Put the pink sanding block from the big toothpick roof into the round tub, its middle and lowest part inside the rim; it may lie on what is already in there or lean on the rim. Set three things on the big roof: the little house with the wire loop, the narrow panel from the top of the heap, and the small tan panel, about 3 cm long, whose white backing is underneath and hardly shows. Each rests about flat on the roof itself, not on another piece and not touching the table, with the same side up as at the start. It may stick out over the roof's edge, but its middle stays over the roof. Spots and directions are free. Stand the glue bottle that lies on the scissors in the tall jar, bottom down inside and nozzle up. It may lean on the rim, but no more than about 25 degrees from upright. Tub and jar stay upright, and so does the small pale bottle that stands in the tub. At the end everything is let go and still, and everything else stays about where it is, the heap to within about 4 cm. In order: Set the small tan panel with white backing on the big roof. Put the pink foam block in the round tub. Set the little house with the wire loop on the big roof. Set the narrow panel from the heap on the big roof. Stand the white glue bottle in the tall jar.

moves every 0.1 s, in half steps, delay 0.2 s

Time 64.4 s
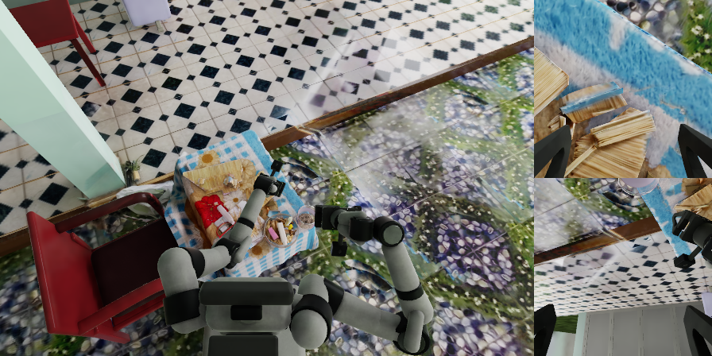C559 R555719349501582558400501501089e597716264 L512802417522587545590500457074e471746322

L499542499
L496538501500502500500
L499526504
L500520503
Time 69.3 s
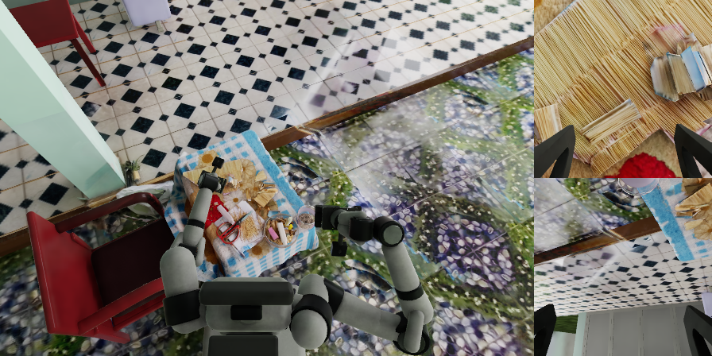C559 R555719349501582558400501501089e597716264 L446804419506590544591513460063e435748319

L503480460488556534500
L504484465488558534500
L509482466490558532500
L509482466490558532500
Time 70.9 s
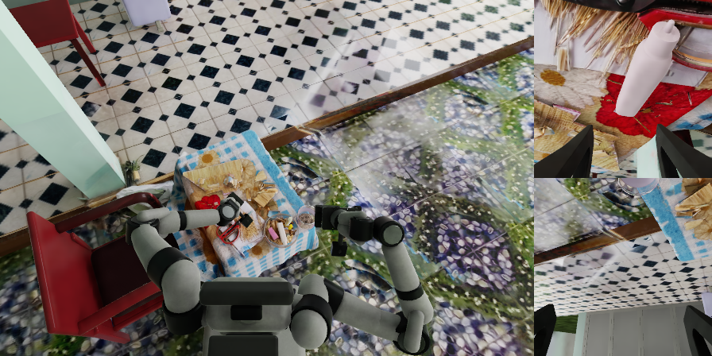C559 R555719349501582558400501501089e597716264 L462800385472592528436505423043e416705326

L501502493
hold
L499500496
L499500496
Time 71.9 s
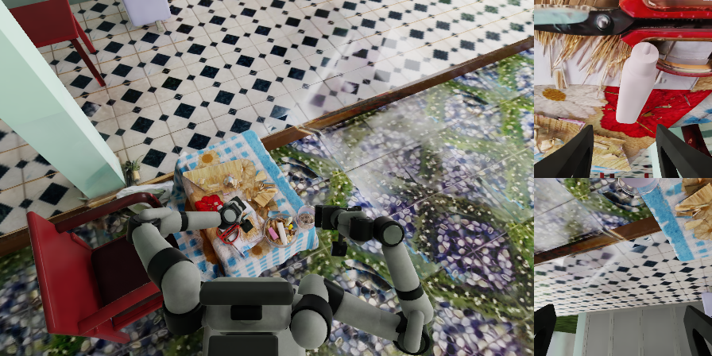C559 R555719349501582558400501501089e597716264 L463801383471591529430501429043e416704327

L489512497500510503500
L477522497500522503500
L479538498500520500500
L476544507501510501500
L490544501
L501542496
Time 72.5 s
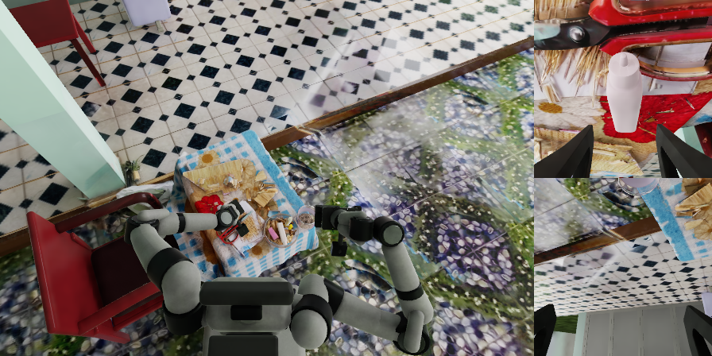C559 R555719349501582558400501501089e597716264 L460805382473591533422500437043e416704326

L504530499
L500522500
L501514501
L501512501
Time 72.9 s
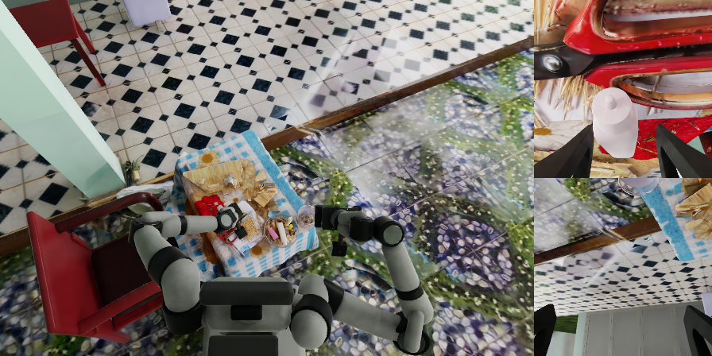C559 R555719349501582558400501501089e597716264 L460811382473591533421499438043e417708326

L501508501501502499466
L499506501500502500466
L499504501499500499481
L499506501499500499488
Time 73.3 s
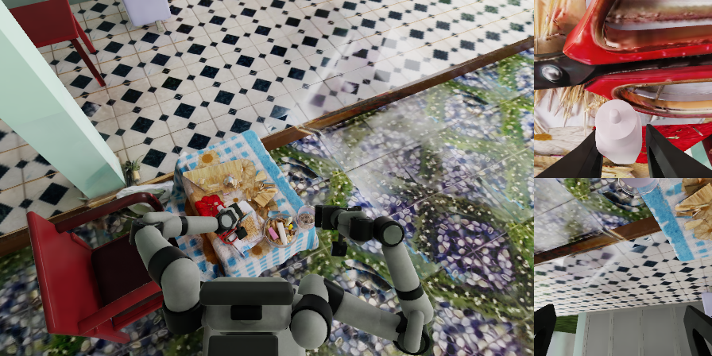C559 R555719349501582558400501501089e597716264 L460812382473591533421499439029e417709326

L499506499499500499488
L499506499500500500488
L499506499
hold
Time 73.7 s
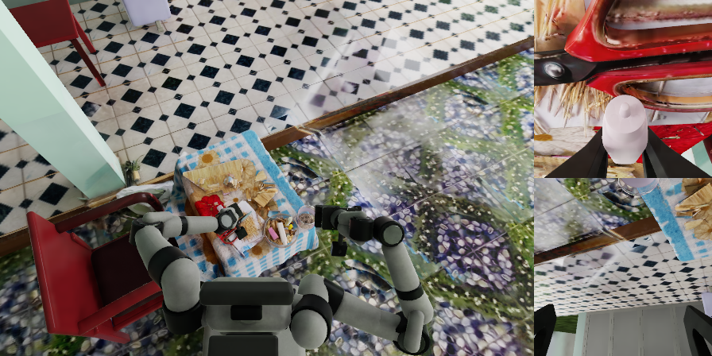C559 R555719349501582558400501501089e597716264 L460812382473591533421499439022e417709326

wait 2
L499486499
L499468499
L510432499492494486490
L517400503485486476490
L542384512480480463490
L568390503473476453490
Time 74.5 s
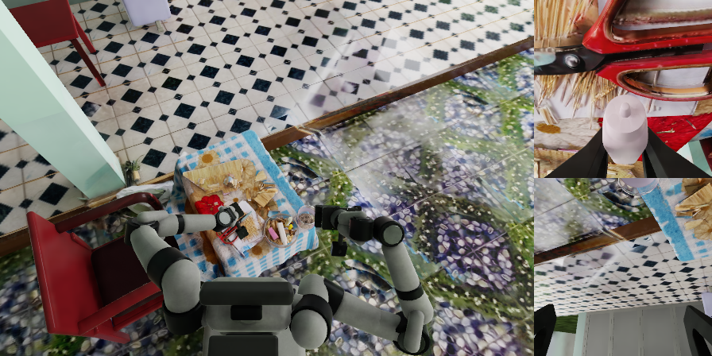C559 R555719349501582558400501501089e597716264 L463805380480594528422502438022e414704325

L589416493468476450490
L598434491466478449490
L603452485464476446490
L608462484464478446490
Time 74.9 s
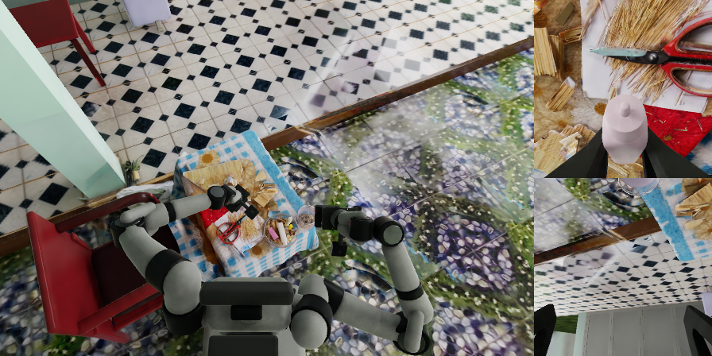C559 R555719349501582558400501501089e597716264 L478784383510599509437513424022e410699323

L612468485464478446490
L613470489465476447490
L622476489466476446490
L630478492465476445490
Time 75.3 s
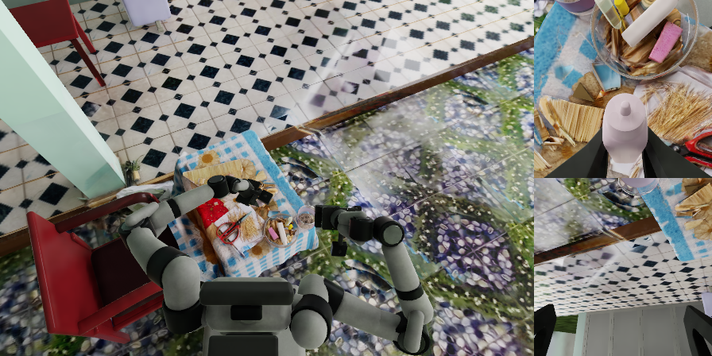C559 R555719349501582558400501501089e597716264 L500775381548587490456513411022e413708325

L634486491466478449490
L640492491469478452490
L640504491480488469490
L636518492490494484490
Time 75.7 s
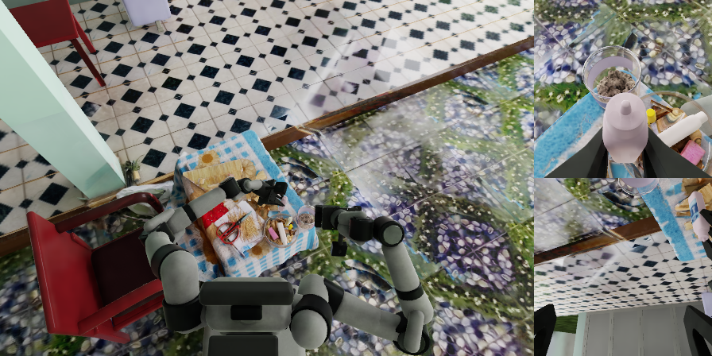C559 R555719349501582558400501501089e597716264 L526771380578560483476505403022e422724327

L592544496
L554568495
L514586497
L501576499
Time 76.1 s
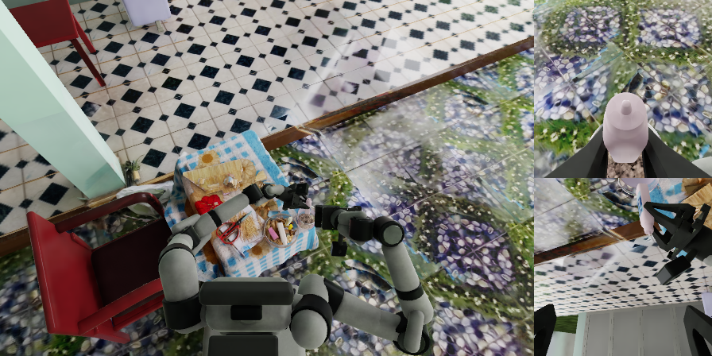C559 R555719349501582558400501501089e597716264 L548776379585550484480501402022e439735329

L506542497
L506524500
L503510503
L500506503
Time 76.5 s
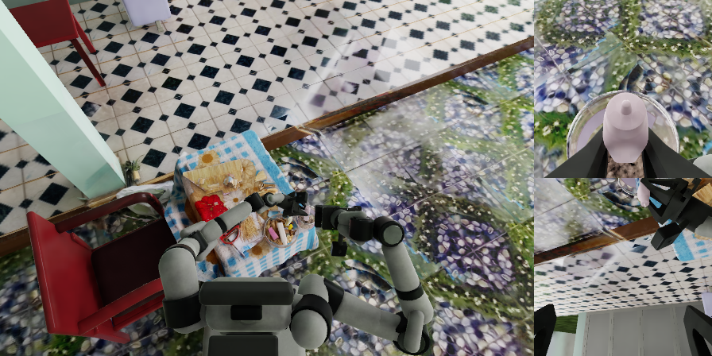C559 R555719349501582558400501501089e597716264 L548791379585551484481500402022e444739327

L501502501
L500502503
L500500503500502500529
L500498503500502500529
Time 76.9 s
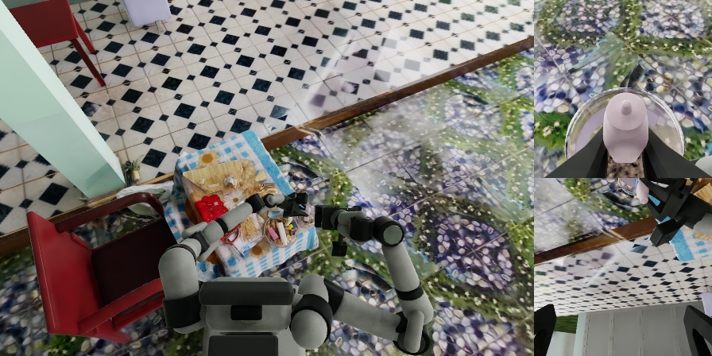C559 R555719349501582558400501501089e597716264 L549793379585550484481500402022e445740327

L500498500500502500521
hold
hold
hold
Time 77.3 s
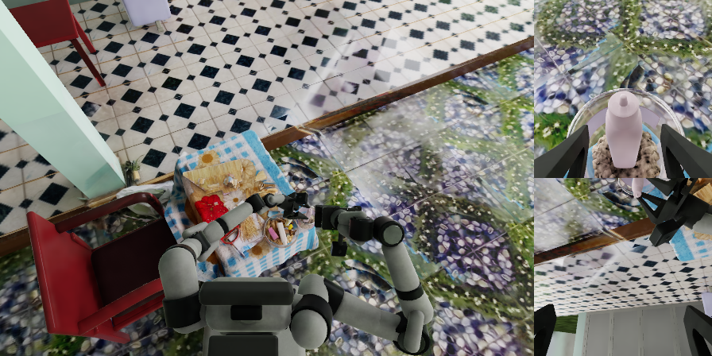C559 R555719349501582558400501501089e597716264 L549793379585550484481500402050e445740327

hold
hold
hold
hold
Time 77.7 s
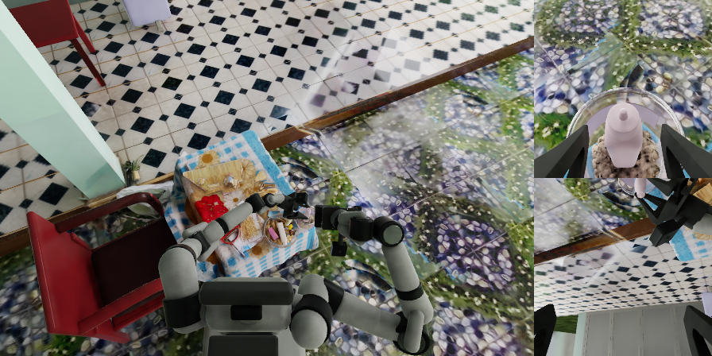C559 R555719349501582558400501501089e597716264 L549793379585550483481500402050e445740327

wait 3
L486490503
L470480507
L449450511
L435426517
L438422517
L446432514
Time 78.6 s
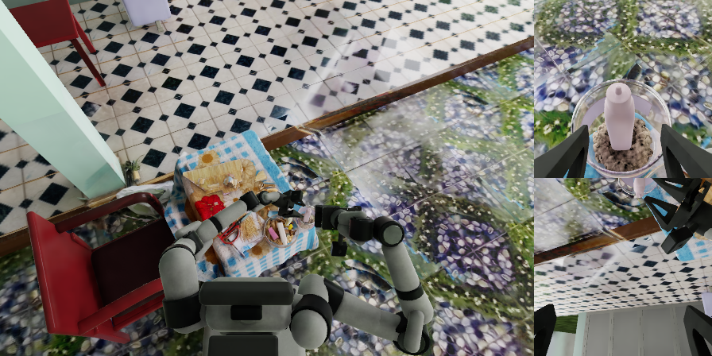C559 R555719349501582558400501501089e597716264 L542787380585550483480500402050e439738326

L466450503
L477462503
L492480500
L499492499
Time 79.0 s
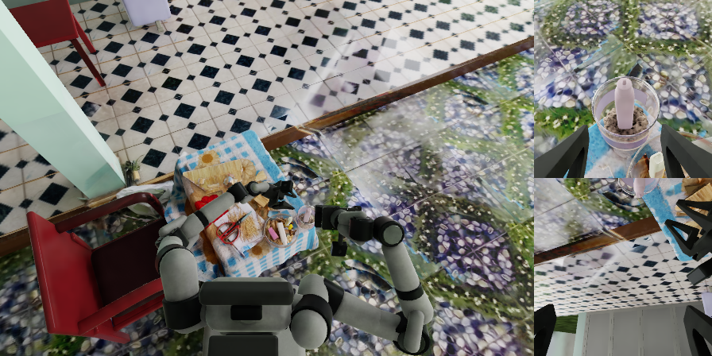C559 R555719349501582558400501501089e597716264 L533775383585550484480501402050e429733326

L501494496
L503494494
L503494494
L503496497
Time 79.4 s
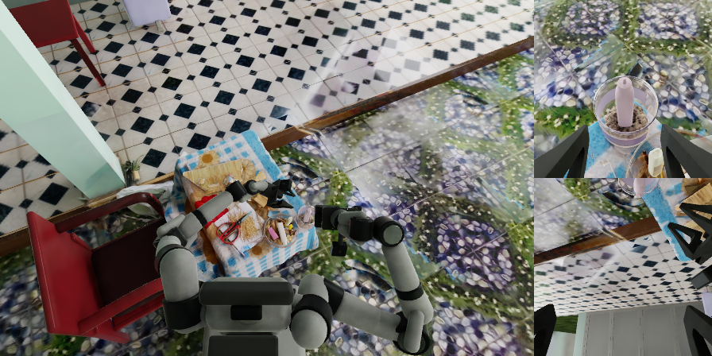C559 R555719349501582558400501501089e597716264 L532773383585550484480501402050e428732326

hold
hold
hold
hold
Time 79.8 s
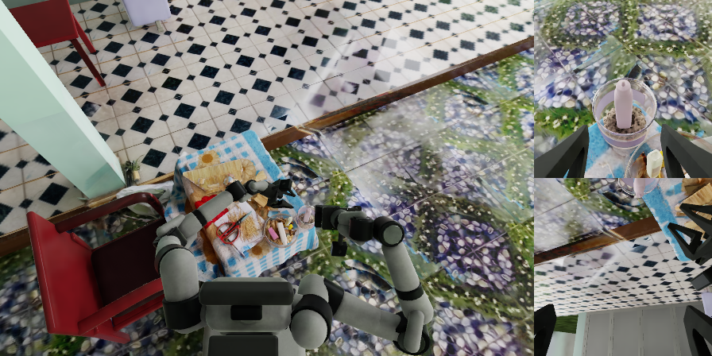C559 R555719349501582558400501501089e597716264 L532773382585550483480500402050e428732326

hold
hold
hold
hold
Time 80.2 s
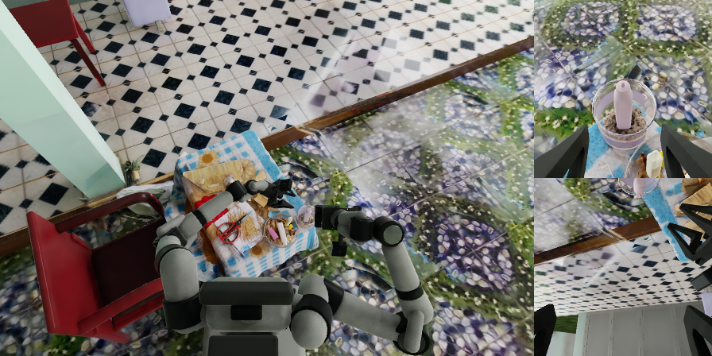C559 R555719349501582558400501501089e597716264 L532773382585550483480500402050e428732326

hold
hold
hold
hold
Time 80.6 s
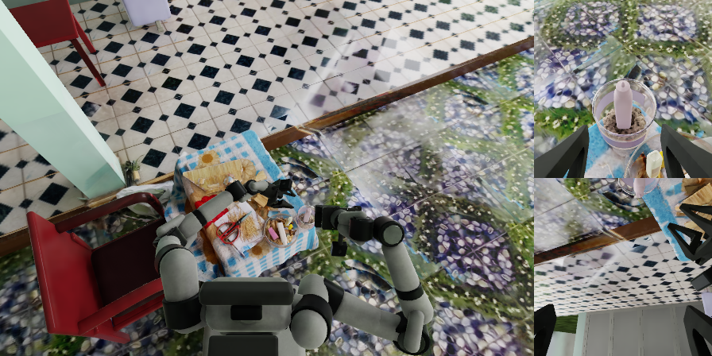C559 R555719349501582558400501501089e597716264 L532773382585550483480500402050e428732326

hold
hold
hold
hold
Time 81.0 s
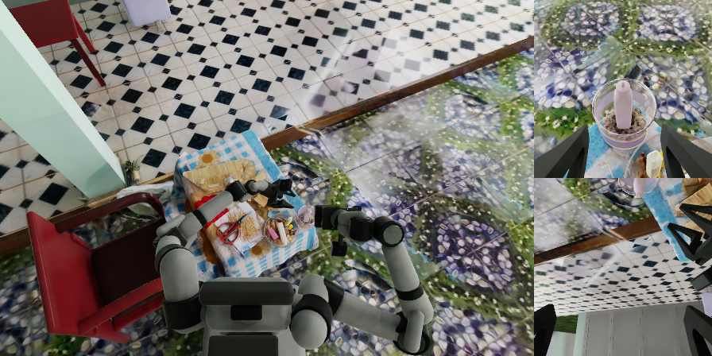C559 R555719349501582558400501501089e597716264 L532773382585550483480500402050e428732326

done
